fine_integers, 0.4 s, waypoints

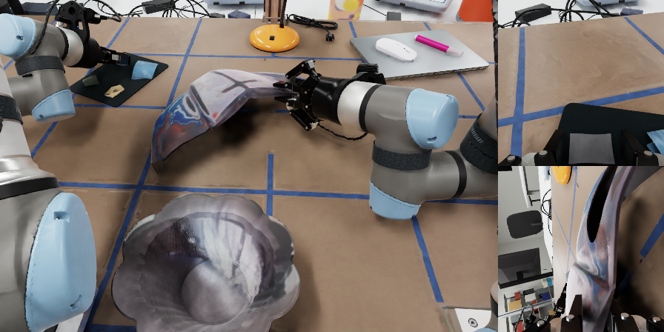R 507 -15 87, 67 65 -34, -33 -15 -93, 22. L 736 415 17, 79 -21 -58, -25 -97 0, 54. Camera -68 11 481, 68 5 -73, 6 -100 -1
50696,-1484,8679,-17452,8668,-4517,2201,73588,41546,1723,26674,-3364,13786,5417

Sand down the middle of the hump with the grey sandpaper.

50601,-1483,8428,-17494,8718,-4468,33,73603,41636,1886,26701,-3256,13859,1350
